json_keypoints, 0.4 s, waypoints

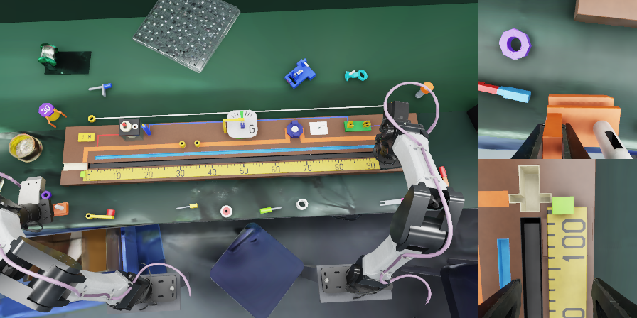R 349 -445 74, 0 -34 -94, -100 1 -1, 48. L 239 583 70, 25 2 -97, 9 -100 0, 10. Camera 81 24 1084, 27 -1 -96, -5 -100 0
{"right": {"points": [348.2, -404.1, 187.0, 382.6, -445.8, 74.6, 314.5, -445.1, 74.1]}, "left": {"points": [209.4, 580.4, 186.0, 240.5, 568.5, 69.8, 237.8, 598.3, 69.8]}}

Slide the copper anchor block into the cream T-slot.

{"right": {"points": [348.2, -404.0, 187.2, 382.4, -445.8, 74.9, 314.9, -445.2, 74.4]}, "left": {"points": [252.3, 609.8, 214.1, 285.7, 594.0, 99.5, 283.7, 613.9, 97.9]}}
